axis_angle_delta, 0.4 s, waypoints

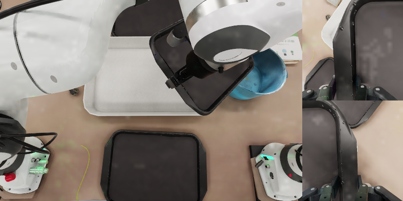R 481 -328 204, 1 41 -91, 66 -69 -30, 38. L 220 -60 333, 1 40 -91, 66 -69 -30, 37. Camera 1 3 860, 28 1 -96, 2 -100 0

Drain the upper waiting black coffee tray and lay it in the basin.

right position: -0.4 0.4 0.6; rotation: 0.91 0.23 0.34 1.3; gripper: 0.0
left position: -0.2 0.5 0.4; rotation: 0.96 0.26 -0.01 1.7; gripper: 0.0
